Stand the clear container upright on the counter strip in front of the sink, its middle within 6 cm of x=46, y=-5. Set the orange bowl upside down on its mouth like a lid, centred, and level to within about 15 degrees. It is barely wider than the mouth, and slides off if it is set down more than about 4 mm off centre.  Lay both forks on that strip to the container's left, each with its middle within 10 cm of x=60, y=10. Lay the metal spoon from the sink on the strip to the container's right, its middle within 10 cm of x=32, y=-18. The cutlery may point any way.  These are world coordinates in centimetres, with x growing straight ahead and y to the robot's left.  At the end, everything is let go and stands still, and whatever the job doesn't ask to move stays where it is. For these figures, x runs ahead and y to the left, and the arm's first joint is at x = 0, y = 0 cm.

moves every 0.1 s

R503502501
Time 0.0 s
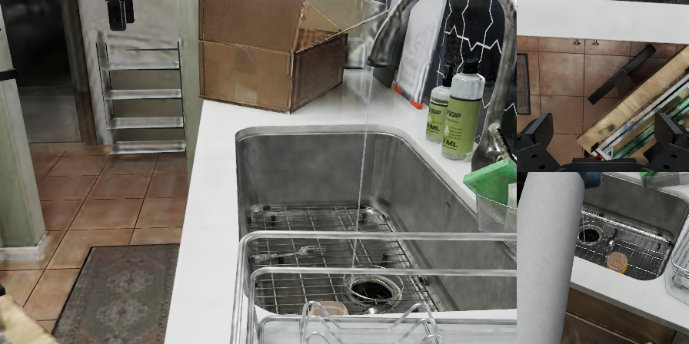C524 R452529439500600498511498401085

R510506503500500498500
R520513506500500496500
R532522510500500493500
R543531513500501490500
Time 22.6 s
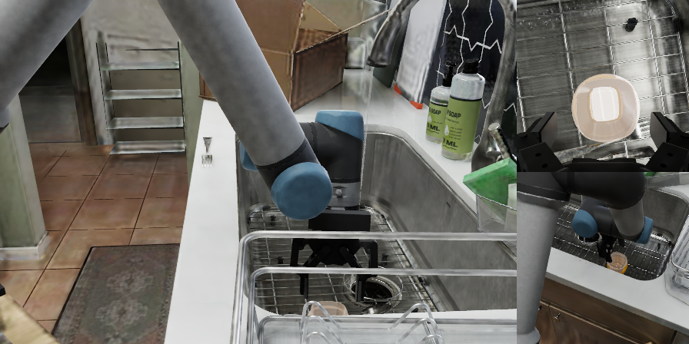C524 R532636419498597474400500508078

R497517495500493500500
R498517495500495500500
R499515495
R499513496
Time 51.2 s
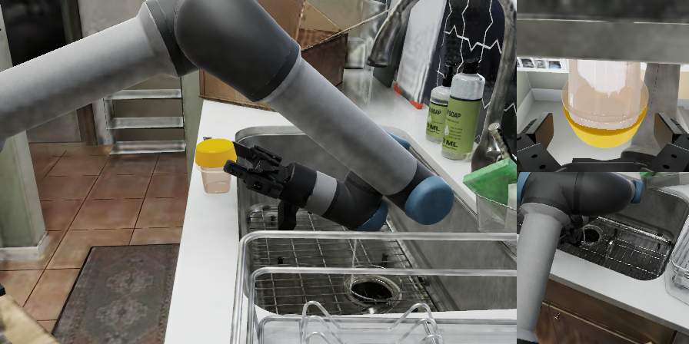C524 R487585458409459502497500400085

R514497498501500491500
R514496498500500491500
R513496498500500491500
R512496498500500491500
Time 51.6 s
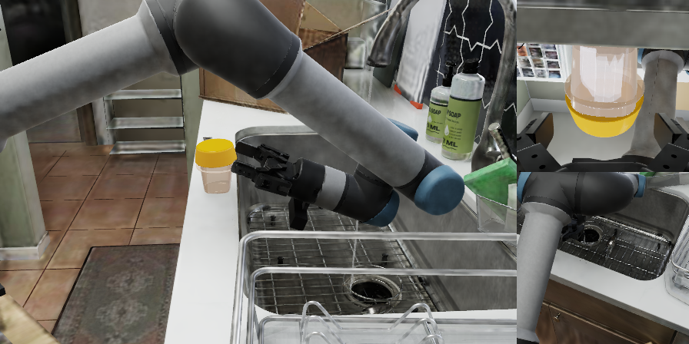C524 R490585457406465502497501400085

R511496498500500492500
R510496498501500492500
R510496498501500493500
R509496498501500494500
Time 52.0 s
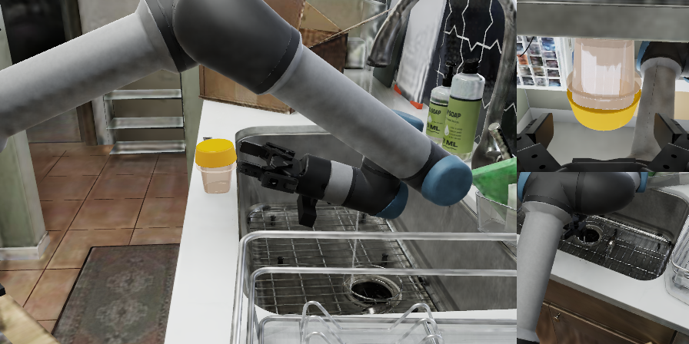C524 R492585457404471502497502400085

R508496498500500494500
R508496498500500495500
R506496498500500495500
R506496498500500496462
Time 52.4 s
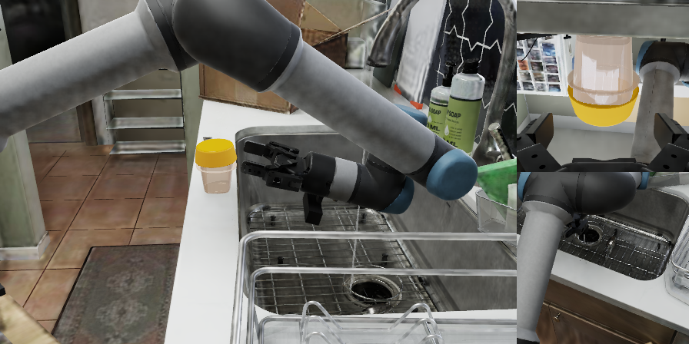C524 R494585457403474502497502400085

R506496498500500496462
R506496498500500496462
R506496499500500496490
R505496499501500496477
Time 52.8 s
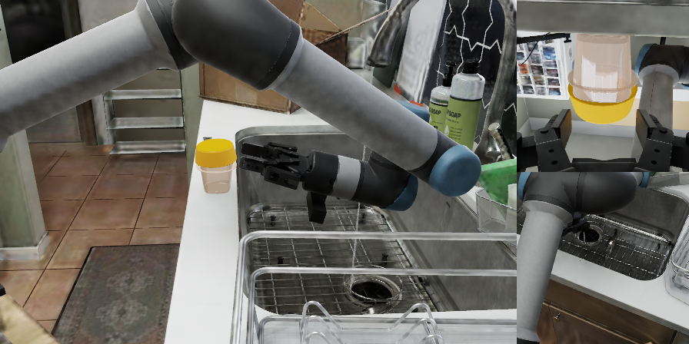C524 R495585457403477502497502400051

R505496499501500496491
R505495499501500496500
R505495498500500496500
R506495498500500496500
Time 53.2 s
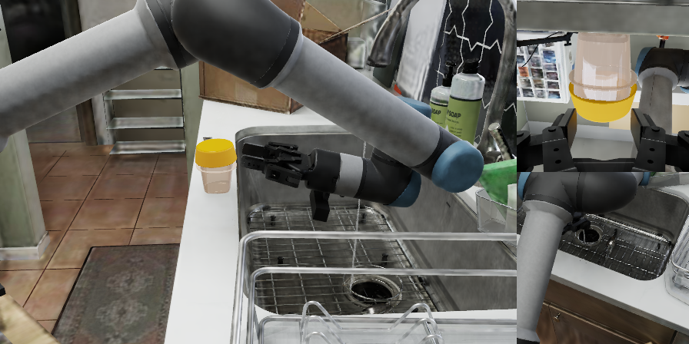C524 R496585457402479502497502400047

R506496498500500496500
R505496498500500496500
R504496499
R503496499
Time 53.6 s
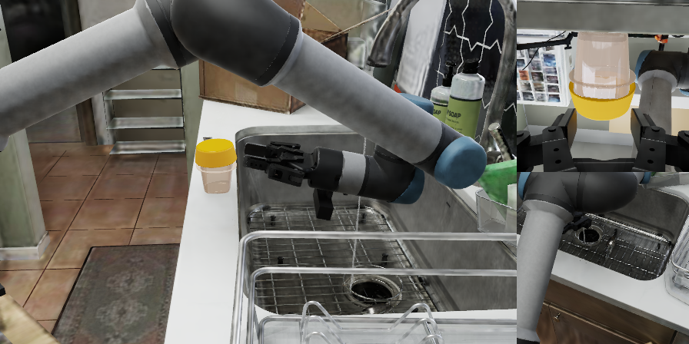C524 R497585457402481502497502400047

R502496499
R502496499
R501496499
R501497499
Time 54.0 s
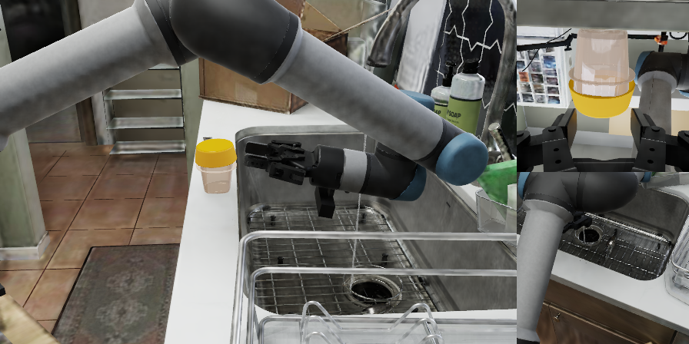C524 R497584457402483502498502400047

hold
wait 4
R499502500
R499506499501500499500
R499511498501499497500
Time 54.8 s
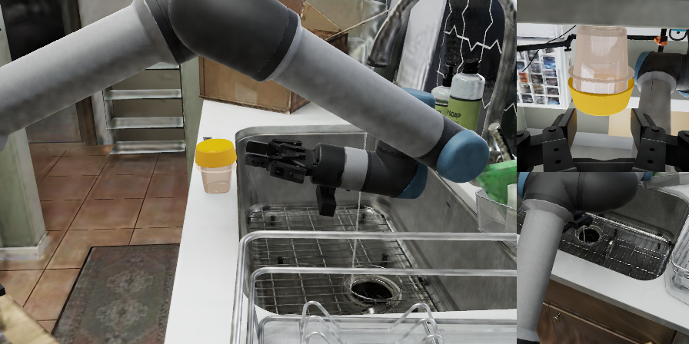C524 R497584456401483502498503400047

R498519496501499494500
R498526494502499491500
R498534492502499488500
R499540491502499485500
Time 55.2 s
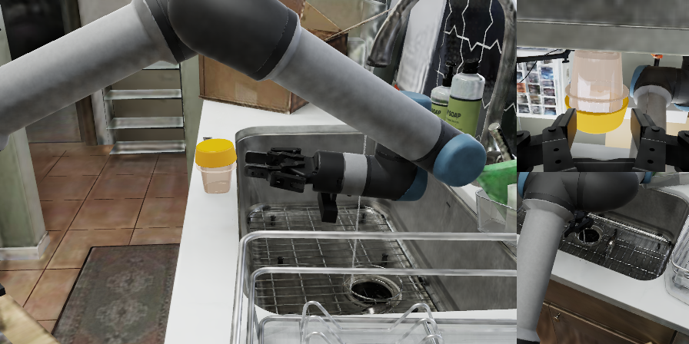C524 R497590455401490501499504400047

R500547489502499483500
R501552488502498480500
R503557487502498478500
R506561486503498475500
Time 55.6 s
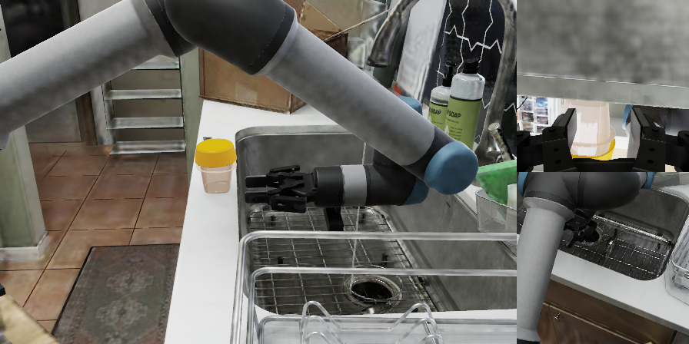C524 R497602452400506499501507400047

R509563485503498474500
R512565485502498472500
R515566484502498470500
R519565484502499469500
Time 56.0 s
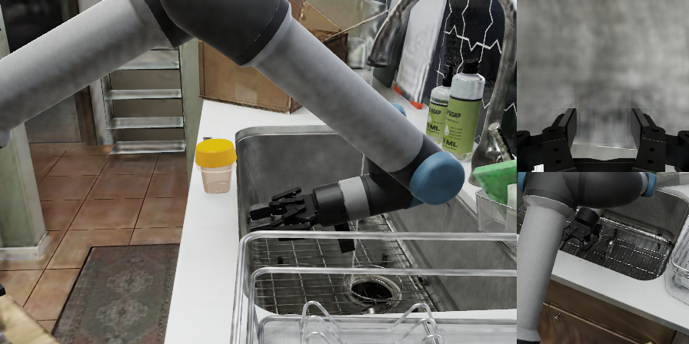C524 R500618449404529498504509400047

R522564484501499468500
R526561484501499467500
R529557484501499466500
R532553484500500466500
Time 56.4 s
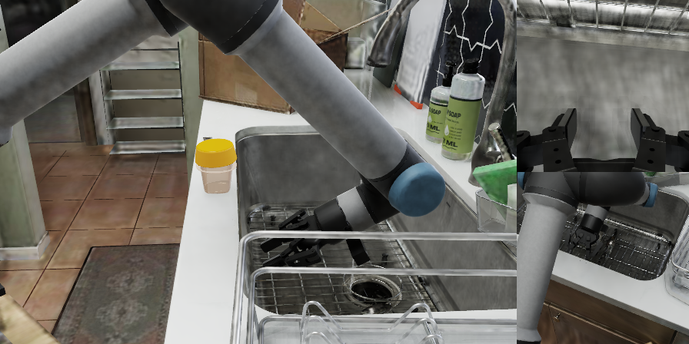C524 R506633445416554498508509401047

R534547484500500466500
R536542484500501466500
R537536484499501466500
R538529484499501466500
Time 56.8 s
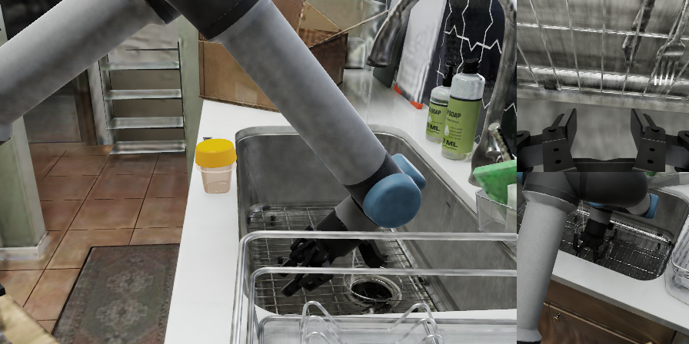C524 R515644442434575499510507401047

R538523485499502467500
R537516485499502468500
R536511485499502469500
R534505485499502470500
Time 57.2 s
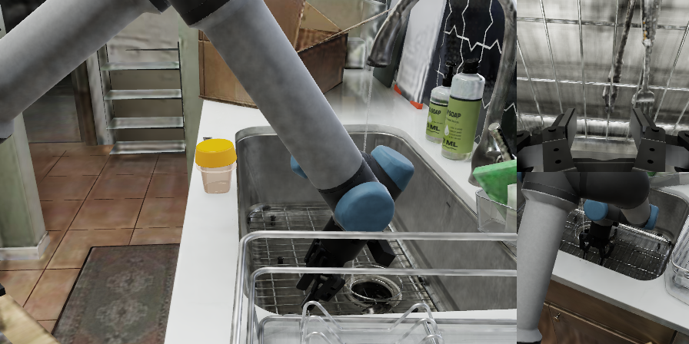C524 R524649438457590500510504401047

R531501485499503472500
R529496486499503473500
R526493487499503475500
R523491488499503478500
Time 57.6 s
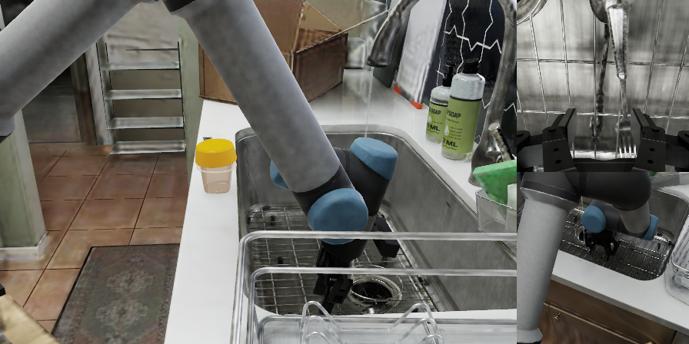C524 R532648435479598500509502400047

R520490489499503480500
R516490490499502483500
R513490492499502486500
R510491493499501489500
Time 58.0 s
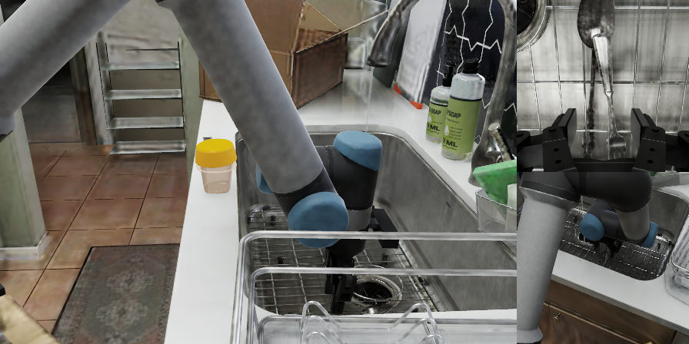C524 R536646433494600500507500400047

R506493495500501492500
R504496497500501495500
R502498498500501497500
hold
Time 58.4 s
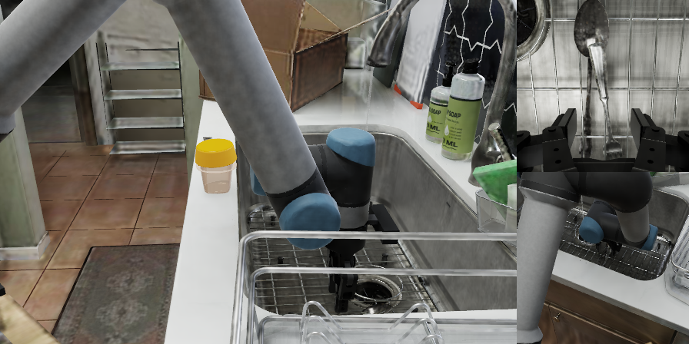C524 R537645432499600500506500400047

hold
hold
hold
R499504500500500500469
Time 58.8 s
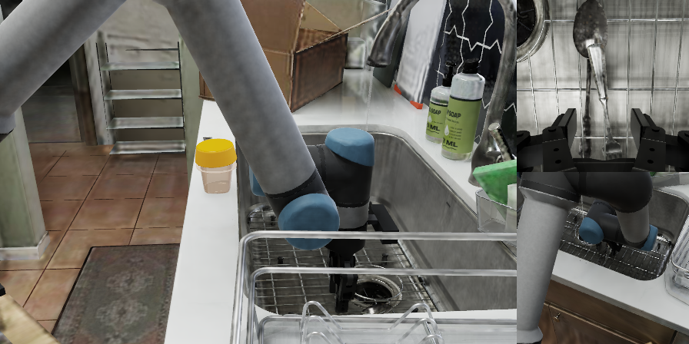C524 R538645432500600500506500400047

R498508500500500500469
R498513500500500500469
R497517499
R497520499500500501484
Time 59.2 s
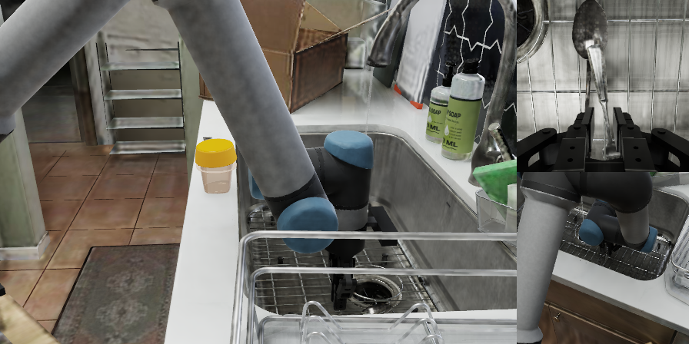C524 R538646432501600500506500400017

R496521499
R497521499
R498521500
R499519500
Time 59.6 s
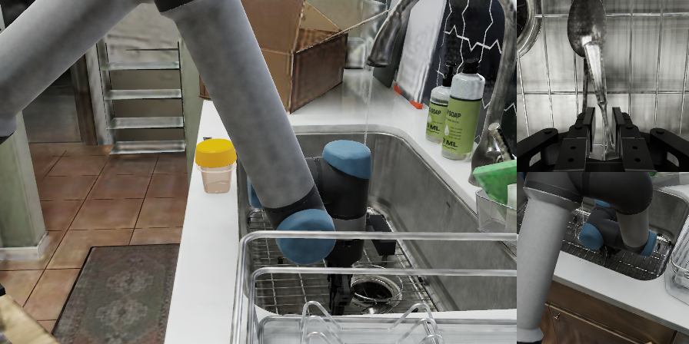C524 R537650432500600500505500400016

R499518500
R499515500
R499513500
R500511500
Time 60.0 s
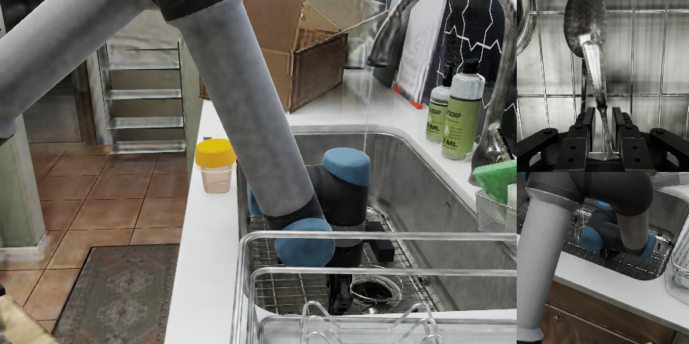C524 R537653431500600500505500400016

R500509500
R500507500
R500506500
R500505501
